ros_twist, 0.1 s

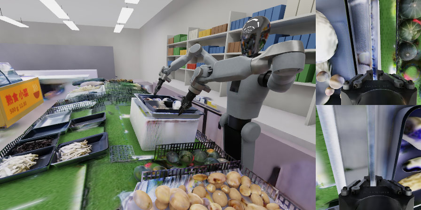R 489 -601 241, 55 27 -79, -3 95 31, 12. L 498 -29 251, 31 -36 -88, 12 93 -34, 10. Camera 929 792 593, -31 -90 -29, -95 33 0

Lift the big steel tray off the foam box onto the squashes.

right_twist: {linear: {x: 0.001, y: 0.066, z: 0.004}, angular: {x: 0.03, y: 0.00, z: 0.04}}
right_gripper: {position: 0.000}
left_twist: {linear: {x: 0.008, y: 0.066, z: -0.003}, angular: {x: 0.01, y: 0.00, z: 0.04}}
left_gripper: {position: 0.000}
